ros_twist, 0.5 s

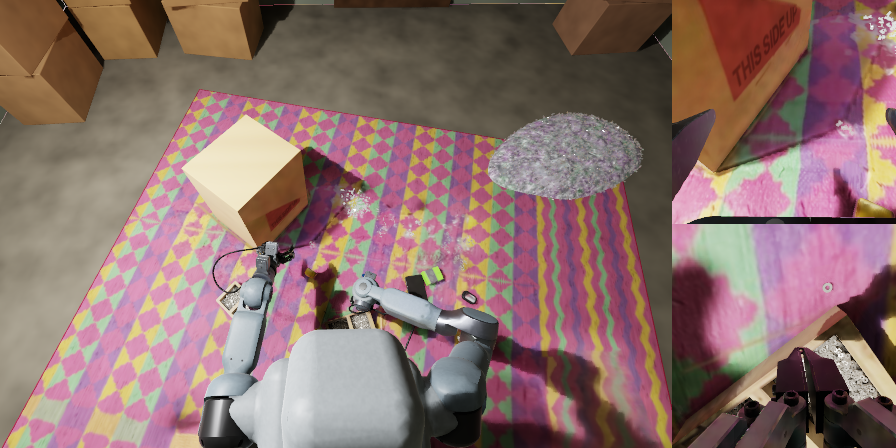R 319 -104 67, 0 -1 -100, -36 -93 0, 4. L 548 217 242, 82 -13 -56, -16 -99 0, 101. Camera 48 20 1440, 44 -2 -90, -3 -100 1

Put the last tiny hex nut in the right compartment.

right_twist: {linear: {x: -0.081, y: -0.012, z: -0.071}, angular: {x: 0.00, y: 0.00, z: 0.00}}
right_gripper: {position: 0.001}
left_twist: {linear: {x: 0.000, y: 0.000, z: 0.000}, angular: {x: 0.00, y: 0.00, z: 0.00}}
left_gripper: {position: 0.101}
